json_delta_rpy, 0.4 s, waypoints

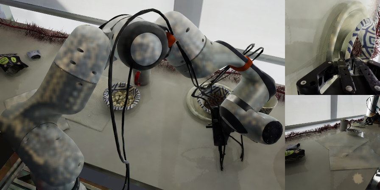R 520 -388 29, 63 42 -65, 54 36 76, 14. Camera -268 -374 912, 63 25 -73, 37 -93 0

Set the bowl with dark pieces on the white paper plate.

{"arm": {"position": {"x": 0.2, "y": 0.7, "z": 0.5}, "rotation": {"roll": 0.0, "pitch": -0.1, "yaw": 0.0}, "grip": 0.27}}
